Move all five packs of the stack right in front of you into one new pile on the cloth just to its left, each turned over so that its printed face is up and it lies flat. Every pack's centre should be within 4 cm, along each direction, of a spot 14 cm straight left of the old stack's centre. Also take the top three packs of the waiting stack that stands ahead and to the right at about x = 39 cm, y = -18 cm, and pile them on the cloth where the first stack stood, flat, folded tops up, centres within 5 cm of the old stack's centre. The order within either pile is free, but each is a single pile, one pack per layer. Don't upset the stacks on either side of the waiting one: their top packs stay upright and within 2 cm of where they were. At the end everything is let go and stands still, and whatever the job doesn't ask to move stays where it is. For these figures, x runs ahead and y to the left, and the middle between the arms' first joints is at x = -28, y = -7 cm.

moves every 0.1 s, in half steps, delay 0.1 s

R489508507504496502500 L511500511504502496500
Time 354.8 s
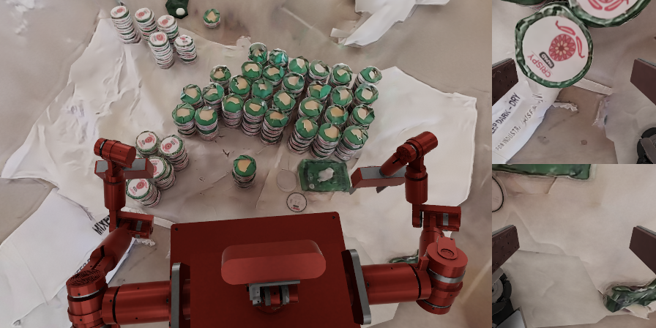C568 R604769330497600497600503508094e636741298 L399767336500600501600500506094e399741292

R483518513508494505500 L522496526511504491500
R462532527516490507500 L549494548519512481500
R443544542523484510500e508518471 L569492567526516474500
R424554550531478514500e509524457 L588482577533520466500
R416558556535474517500 L602472584539522461500
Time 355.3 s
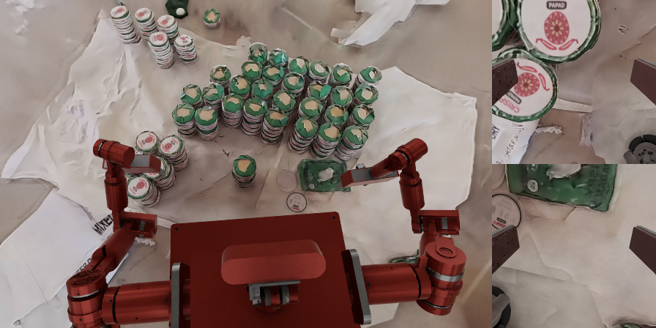C568 R593776339489598514598508520094e636744293 L412766347517597515599484494094e403742292

R410556553535474517500 L608462580541524459500
R404554553535474519500 L609452576541524459500
R402552549537472519500 L607440568539524459500
R400548547539472519500 L606432560539524457500
R397546540539472519500 L600422552541524457500
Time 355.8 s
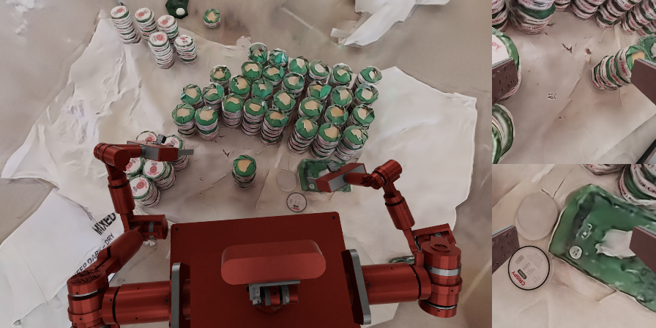C568 R566789354465584542586511550094e635753279 L442755367558572539581456460094e410744289

R393542538539472519500 L595414543541526457500
R391536534541470521500 L588408531543526455500e506502496
R391530534544468523500 L581404522543524455500e500502498
R409536511529466516500 L570402509542526455500
R425542490509466509500 L560400501542526455500
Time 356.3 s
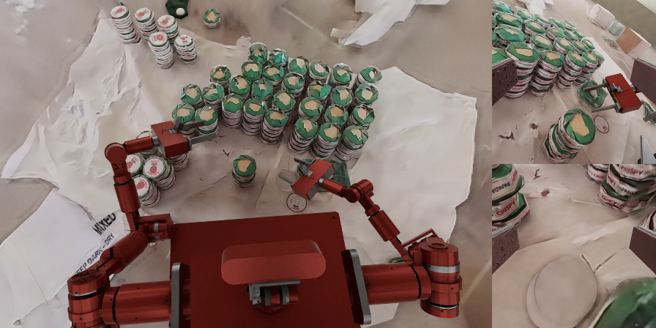C568 R537798364436555554564500576094e631757272 L467732374589523538545453424094e415745289

R429542481504458506500 L549402492540526455500
R430544471502452504500 L541402483539526457500e498478526
R442538472498456506500 L528406476541526457500e492472531
R450534470498460506500 L516412469542526455500
R464522477500472504500 L508424469537522461500
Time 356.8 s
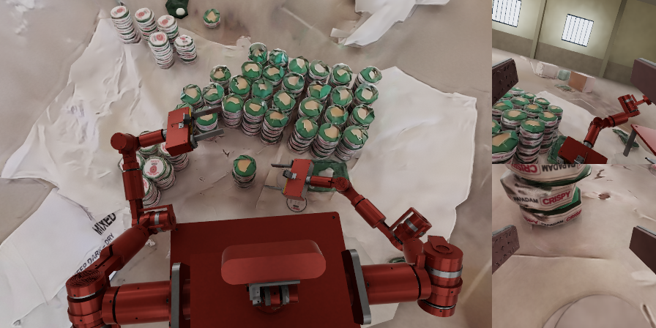C568 R519809358417549526529498596094e623755285 L478709369595472513507477403094e417740294

R477514484498482502500 L500438470531520466500
R491510491500492500500 L498456478522514476500
R498504496 L497472488513508485500
R502504498 L496486496506504494500e487484513
R502506498 L498492502e488496503
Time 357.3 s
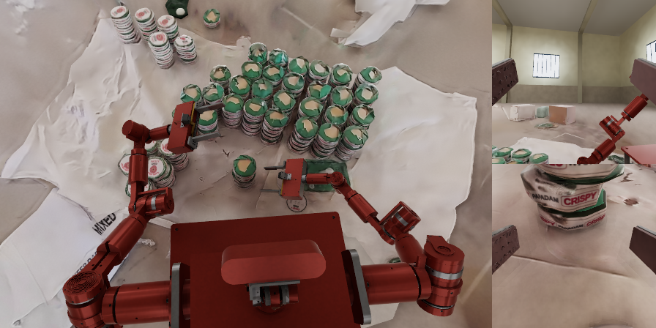C568 R515811356414548516517499598094e616754289 L479698362586450491490499401094e417729303

R502506496 L498494502
R502504496 L500496502
L500496504
L500496504
L500496502
